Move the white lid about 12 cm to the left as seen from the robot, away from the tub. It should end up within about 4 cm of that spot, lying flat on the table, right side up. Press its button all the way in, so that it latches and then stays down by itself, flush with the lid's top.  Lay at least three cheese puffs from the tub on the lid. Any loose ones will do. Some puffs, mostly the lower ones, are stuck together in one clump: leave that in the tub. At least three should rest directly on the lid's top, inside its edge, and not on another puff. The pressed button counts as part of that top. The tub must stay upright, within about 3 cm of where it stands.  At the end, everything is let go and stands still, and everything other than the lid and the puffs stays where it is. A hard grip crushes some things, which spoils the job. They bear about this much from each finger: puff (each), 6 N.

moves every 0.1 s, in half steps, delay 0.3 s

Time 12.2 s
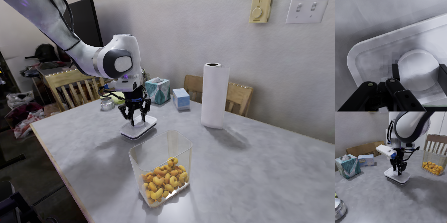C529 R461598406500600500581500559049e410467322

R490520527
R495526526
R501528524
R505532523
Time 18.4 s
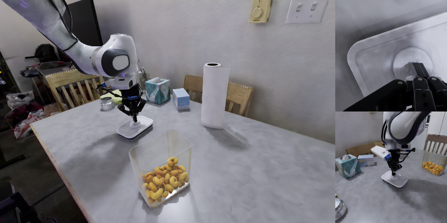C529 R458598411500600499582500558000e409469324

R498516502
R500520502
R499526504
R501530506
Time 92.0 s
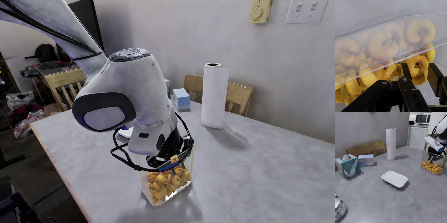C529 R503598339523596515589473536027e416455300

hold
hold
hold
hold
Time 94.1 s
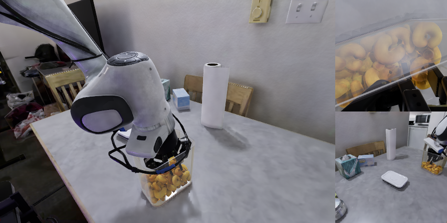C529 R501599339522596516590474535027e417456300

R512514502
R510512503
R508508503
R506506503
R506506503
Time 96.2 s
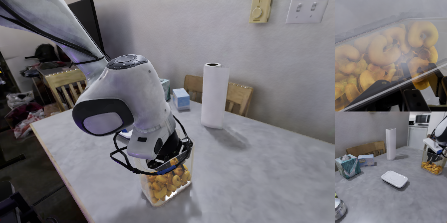C529 R503600340525596516590471533027e417457301

R498502498498508500500
R498502500498518500500
R500502502498526498500
R499500504500528498500
R497502504500520498500
R500502502500512498500
R502502498500506498500
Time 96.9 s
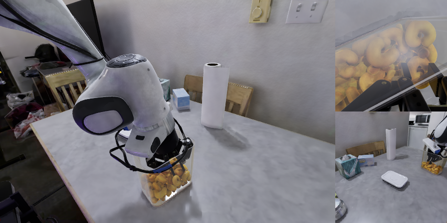C529 R503600340526596512593471523027e416457304

R505498495
R505496495
R504494497
R502494498
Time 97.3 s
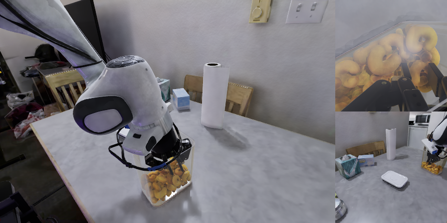C529 R502601340527596511594472519027e415458307

R502494498
R502494498
R500496498
R498496498
R496498497
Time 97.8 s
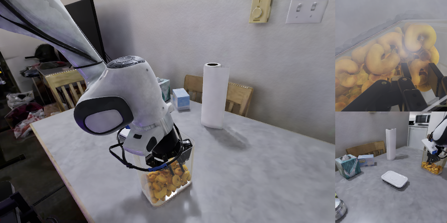C529 R503601340527596511594471519027e415458307

R496498497
R494500499
R494500499
R494500499
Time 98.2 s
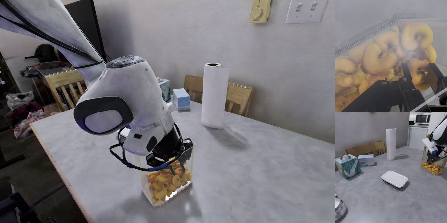C529 R504601340528595511594470518027e415458307

R494498499
R496498501
R496498501
hold
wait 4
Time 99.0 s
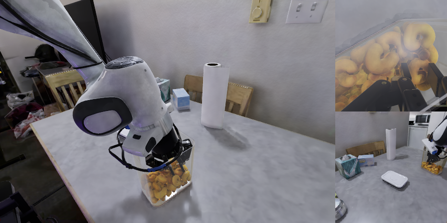C529 R503601340528595511594470518027e415458307

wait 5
R500502500
R500504500
R500504500
R500504500
R500504500
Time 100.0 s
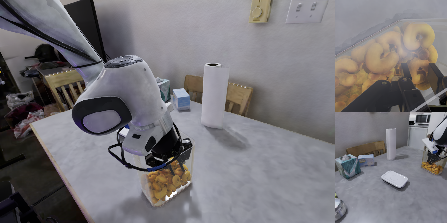C529 R503601340528595511594470519027e415458306

R500504500
R500504500
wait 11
R502502498
R503504496
R503504496
R503502496
R503502496
R503502496
R503502496
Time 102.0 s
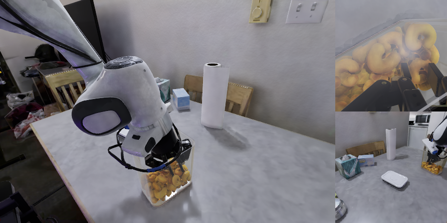C529 R503601340528595511594471519027e415458306

R503502496
hold
hold
hold
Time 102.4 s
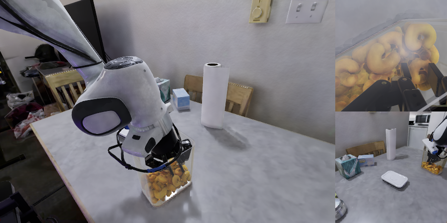C529 R503601340528595511594470519027e415458306

hold
R500502500498500500495
R500502500498500500495
hold
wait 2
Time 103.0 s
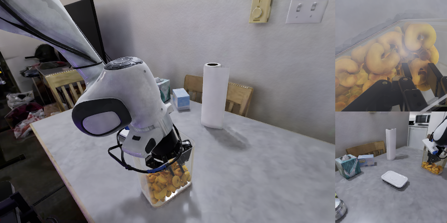C529 R503602339528595511594471519022e415458306

hold
hold
hold
hold
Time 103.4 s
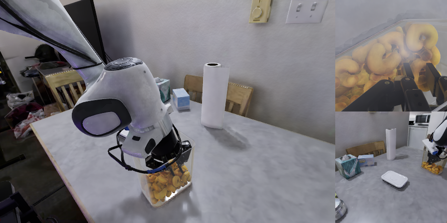C529 R503602339528595511594470519022e415458307

hold
hold
hold
hold
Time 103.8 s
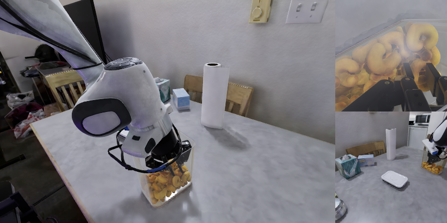C529 R503602339528595510593470519022e415458307

hold
hold
hold
R500498502
hold
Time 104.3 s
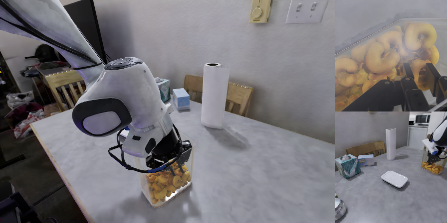C529 R503601339528595510594470519022e415458307

hold
R500496502
R500496502
R500494500
R498494500
R498494500
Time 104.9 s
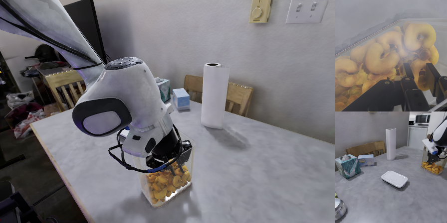C529 R503601339528595510594470519022e415458307

R498494502
R496494501
R496494501
R496494501
R496494499
R498494500
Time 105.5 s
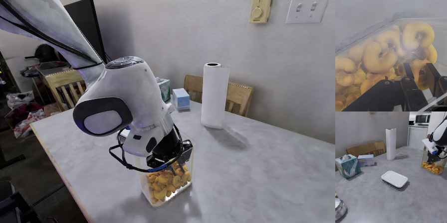C529 R503601339528595510594470519022e415458307

R498494500
R498494500
R498496500
R496498499
R496500497
hold
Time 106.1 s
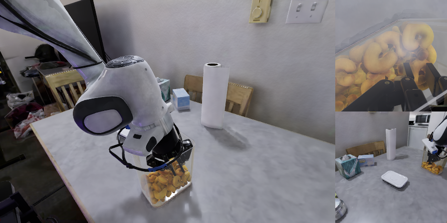C529 R503601339528595510594470519022e414458307

hold
hold
hold
hold
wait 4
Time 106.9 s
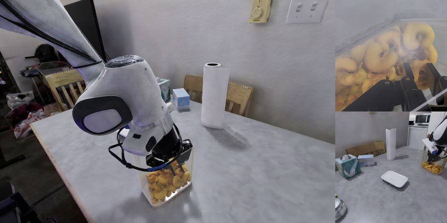C529 R503601339528596510594471519022e414458307

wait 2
R502498500
R502496500
R502494498
R500494498
R501494496
R501494496
R501492496
